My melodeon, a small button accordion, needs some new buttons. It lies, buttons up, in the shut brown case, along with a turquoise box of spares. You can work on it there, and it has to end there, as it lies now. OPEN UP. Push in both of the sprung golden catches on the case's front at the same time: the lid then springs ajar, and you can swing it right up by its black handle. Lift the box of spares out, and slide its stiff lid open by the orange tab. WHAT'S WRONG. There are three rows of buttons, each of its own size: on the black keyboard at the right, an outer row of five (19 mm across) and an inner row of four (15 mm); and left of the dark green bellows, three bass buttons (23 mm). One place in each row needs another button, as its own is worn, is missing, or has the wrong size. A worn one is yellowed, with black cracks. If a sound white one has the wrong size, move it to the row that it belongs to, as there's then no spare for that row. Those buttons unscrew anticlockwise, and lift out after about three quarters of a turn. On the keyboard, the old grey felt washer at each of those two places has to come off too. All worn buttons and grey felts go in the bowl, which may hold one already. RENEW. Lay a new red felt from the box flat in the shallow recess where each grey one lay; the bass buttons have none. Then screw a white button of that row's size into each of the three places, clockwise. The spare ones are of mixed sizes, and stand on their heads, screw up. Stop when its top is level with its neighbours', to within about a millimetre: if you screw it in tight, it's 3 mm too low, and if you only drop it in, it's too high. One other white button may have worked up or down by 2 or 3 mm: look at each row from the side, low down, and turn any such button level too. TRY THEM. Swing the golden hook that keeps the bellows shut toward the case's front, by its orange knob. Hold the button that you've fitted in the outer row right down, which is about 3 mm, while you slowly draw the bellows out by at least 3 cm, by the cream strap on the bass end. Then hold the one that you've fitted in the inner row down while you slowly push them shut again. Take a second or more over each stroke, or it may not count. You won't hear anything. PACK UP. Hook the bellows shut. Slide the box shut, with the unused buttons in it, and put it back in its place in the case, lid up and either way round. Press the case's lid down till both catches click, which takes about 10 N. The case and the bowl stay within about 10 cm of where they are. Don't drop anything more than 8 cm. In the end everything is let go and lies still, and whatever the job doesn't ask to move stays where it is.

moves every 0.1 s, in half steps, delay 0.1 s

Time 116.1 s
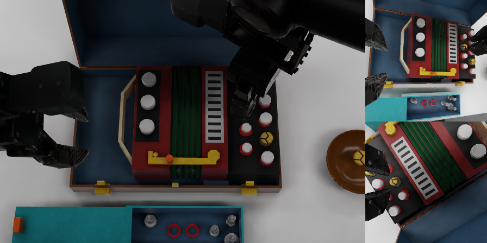C569 R521693331499600500555501584024e563589284 L461679313543589513507512401040e378609245

R505498503 L438494482498480472500e453458408
L458500489497486484500e475474445
L462504490498488486489
L468498487497490482489
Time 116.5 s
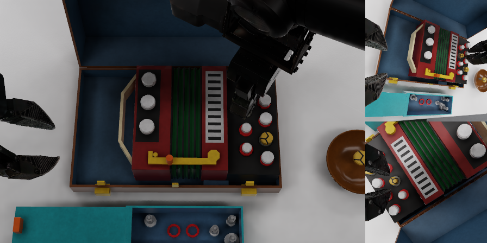C569 R521693331500600500555500584024e562587284 L453677309558579518520508402039e370602230

L452504491498488486491
L473502494499492492500
L475506494497494492500
L481500495498494490500
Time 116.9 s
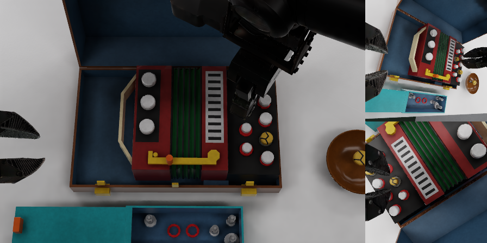C569 R521693331500600500555500584024e562587284 L447676307563575521525505403030e367596225

L473506494497494492500
L479504493497496492500
L479504495497494494500
L481502495499494494500
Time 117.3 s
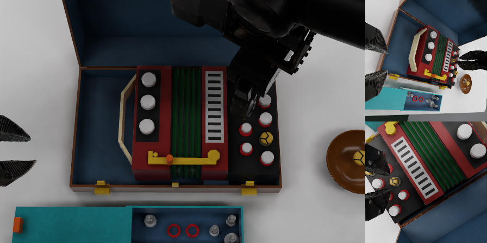C569 R521693331500600500555500584024e562587284 L444676306567571521529502404030e367593222

L481502495499496492500
L483504497
L489506498
L496502499
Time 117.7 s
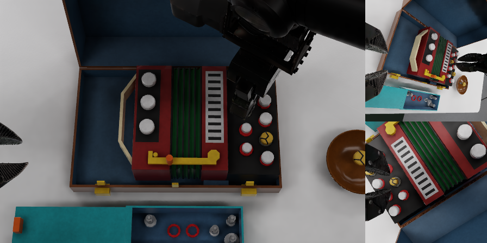C569 R521693331500600500555500584024e562587284 L442676306570568522531500405030e366591221

L496502499
L496502501
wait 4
R500502500
hold
R498506500
R498508500
R498514500
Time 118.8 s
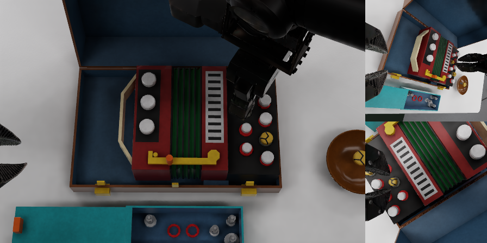C569 R521694331500600500554500584024e562587284 L442677306570568522531500405030e366591221

R500516500
R500512500
R500512502
R500514500
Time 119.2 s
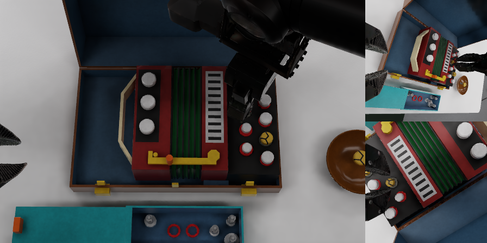C569 R520696331500600500554500584024e561589284 L442677306570568522531500405030e366591221

R502514498
R502512500
R502510502
R502508500500500500482
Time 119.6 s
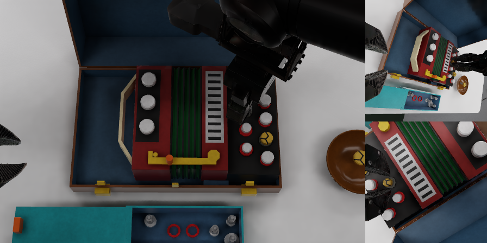C569 R520698331500600500554500584024e560590284 L441677306570568522531500405030e366591221

R502504500500500500482
R500502500500500500487
R500502500500500500493
R500502500500500500493
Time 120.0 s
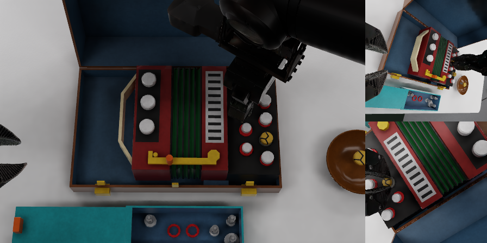C569 R520699331500600500554500584014e561590284 L441677306570568522531500405030e366591221

R500502500500500500493
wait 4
R500500500500472500490
R502498500500444500490
R502496500500432500490
R502496500500428500490
R502496500502424498490e528482496
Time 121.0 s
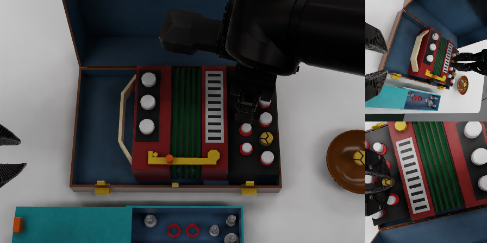C569 R521699331499600499518501598014e563586284 L441677306570568522531500405030e366591221

R500496500502422500490e532488495
R498498500500424502490
R500496502500422500490
R500496502500426500490
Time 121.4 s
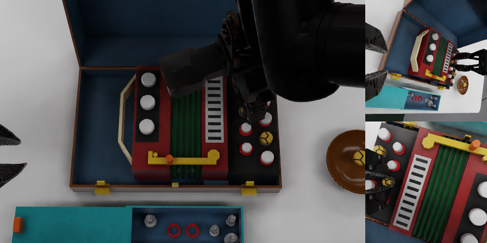C569 R520699331500600500462500592014e568583283 L441677306570568522531500405030e366591221

R500496502500430500490e520508497
R500496502500436500490e518516497
R498500500498440502490
R498498502500440502490
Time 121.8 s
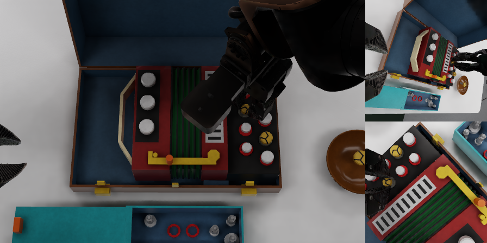C569 R520699331500600500421500561014e570583282 L441677306570568522531500405030e366591221

R498498502500440500490
R498498502500440500490
R498500502500442500490e486526502
R498500502500440500490e484530503
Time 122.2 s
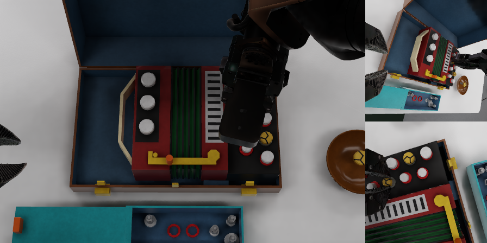C569 R520698332501600500402501520014e567584283 L441677306570568522531500405030e366591221

R496500501498440502490
R496498501498442500490
R496498503500444500490
R496498501500450500490e474510502
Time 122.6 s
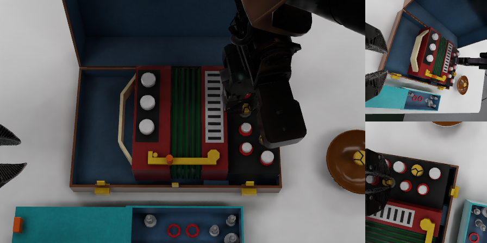C569 R520699332500600500405500470014e560588284 L441677306570568522531500405030e366591221

R496496501500454500490e482510501
R494498501498458502490
R496498501500458502490
R496496499500456500490
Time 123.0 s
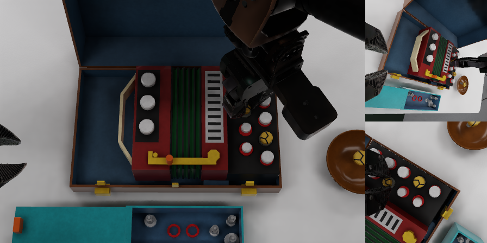C569 R520699332500600500417500444014e556588284 L441677306570568522531500405030e366591221

R496496499500454500490
R496496499500450500490e506490501
R496496499500446500490e516492499
R493498497500444502490
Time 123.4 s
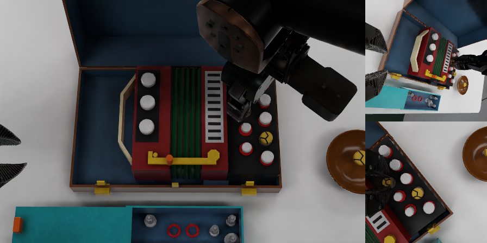C569 R520698332501600500446500416014e556585284 L441677306570568522531500405030e366591221

R495498497500442502490
R495496497500438502490
R495496497500434500490
R497496496500430500490
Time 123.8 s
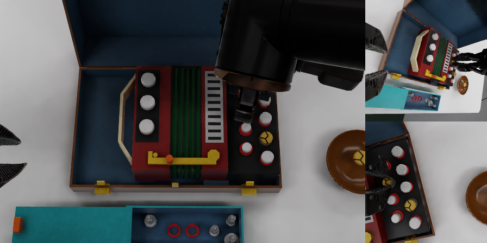C569 R520698332500600500482500402014e559581284 L441677306570568522531500405030e366591221

R497496496500426502490e532488497
R497496496500422502490e538496496
R497498494498422502490
R497498494498426500490
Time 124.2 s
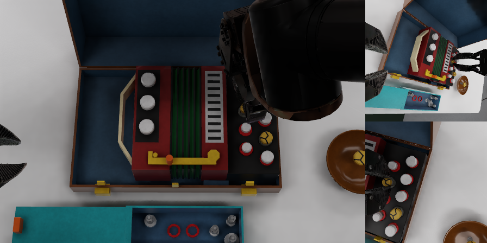C569 R520698331500600500537500407014e564579283 L441677306570568522531500405030e366591221

R497498496500430500490
R499498496498434500490e518510497
R499498496498436500490e516514499
R497500496498442502490
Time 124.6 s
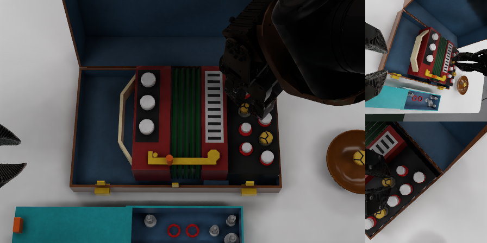C569 R520698331501600501578500438014e566578283 L441677306570568522531500405030e366591221

R499500496498442502490
R499500496498438500490
R499500496498436500490
R499502496498462500490
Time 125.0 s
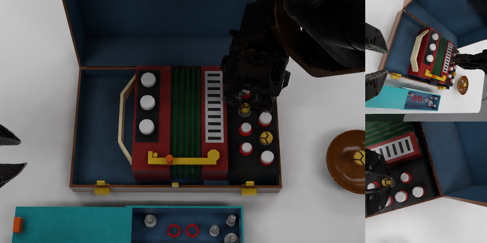C569 R520697331500600501598500479014e565580283 L441677306570568522531500405030e366591221

R499502496498492500490e484494503
R499502496e490490500
R499498496
R499500496
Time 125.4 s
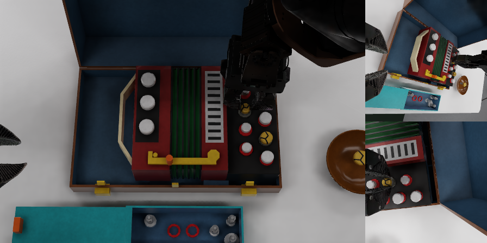C569 R520698331500600500599500488014e562580284 L441677306570568522531500405030e366591221

R499500496
R499500496
R499500496
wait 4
R500500498
hold
R500496500
R498492502e488486500
R499486504e486480500
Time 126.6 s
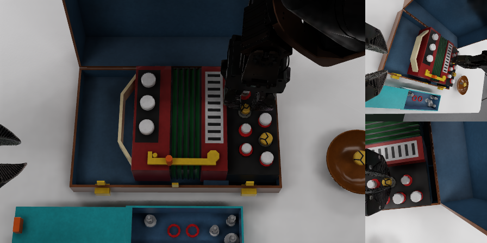C569 R520697331500600499599500488014e562579284 L441677306570568522531500405030e366591221

R499482508
R499486508
R499486506
R499482506
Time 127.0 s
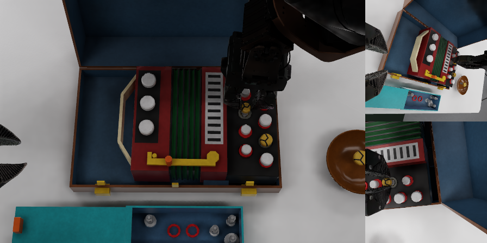C569 R520695331500600499599500489014e561577283 L441677306570568522531500405030e366591221

R499484506
R501484508
R502480510
R500482512
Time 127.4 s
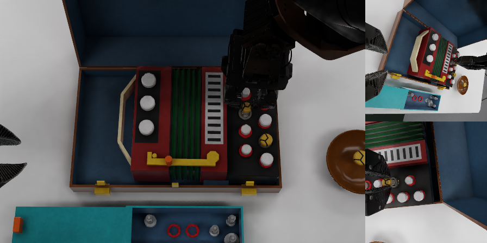C569 R520693330500600499599500489014e561575283 L441677306570568522531500405030e366591221

R498482512
R500482510
R500484510
R500488510
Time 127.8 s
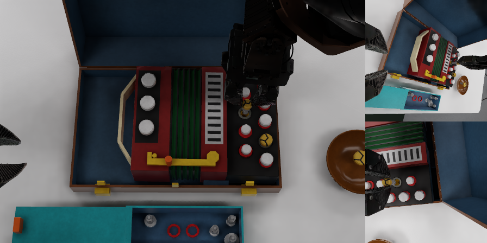C569 R520691330500600499599500489014e562573283 L441677306570568522531500405030e366591221

R500490510
R500490510
R500492510
R500494510
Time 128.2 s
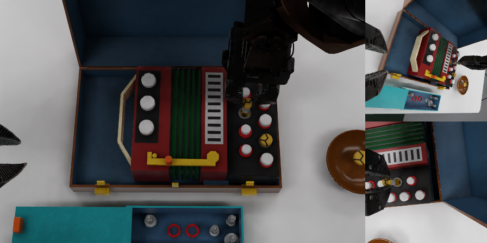C569 R520690330500600499599500489014e562573283 L441677306570568522531500405030e366591221

R500494510
R500494510
R502496510
R501498508
R501498504
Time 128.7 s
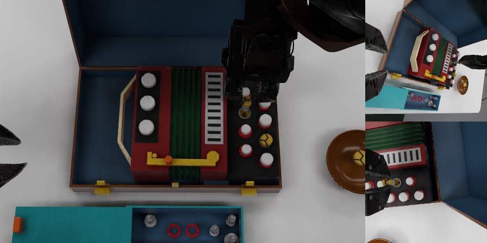C569 R520689331500600500599500488014e562573283 L441677306570568522531500405030e366591221

hold
hold
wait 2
R522494488500510500490
R545488477500522500490
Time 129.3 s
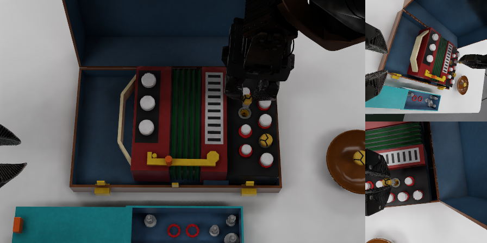C569 R520689331500600500599500487014e563572282 L441677306570568522531500405030e366591221

R564488468500530500490
R567494461500532500490
R548498470498522498490
R546500470498522500490
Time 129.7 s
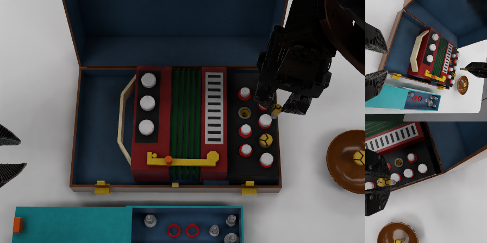C569 R532687326500600501594500467014e574565279 L441677306570568522531500405030e366591221

R556500469500528500490
R552502471498522500490e521470482
R548504470498522500490e516472483
R562506468500528498490
